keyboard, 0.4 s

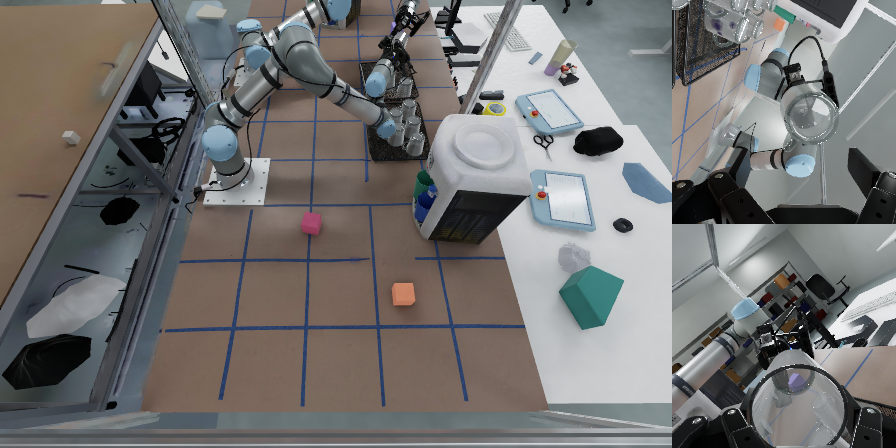R 255 740 1287, 39 4 92, 68 66 -31, 73. L 262 743 1382, -34 0 -94, 44 -89 -16, 87. Camera 1004, -2 88 48, 100 2 0

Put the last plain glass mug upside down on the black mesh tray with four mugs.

R> a2 f1 w1 x40
